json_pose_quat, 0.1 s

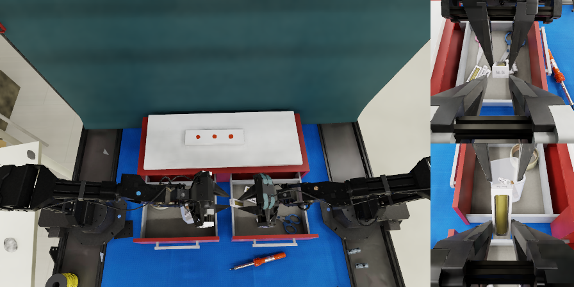R -2 -49 208, 0 82 -58, 100 0 0, 19. L 1 -3 245, 2 -85 -52, -100 -2 -1, 24. Camera -158 30 1012, 41 0 -91, -2 -100 0
{"right": {"position": [-0.002, -0.049, 0.208], "rotation": [0.325, -0.626, -0.630, -0.326], "gripper": 0.019}, "left": {"position": [0.001, -0.003, 0.245], "rotation": [0.340, 0.621, -0.613, 0.352], "gripper": 0.024}}

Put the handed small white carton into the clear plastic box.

{"right": {"rotation": [0.326, -0.626, -0.629, -0.326], "gripper": 0.004}, "left": {"position": [0.000, -0.009, 0.242], "rotation": [0.341, 0.620, -0.613, 0.352], "gripper": 0.031}}
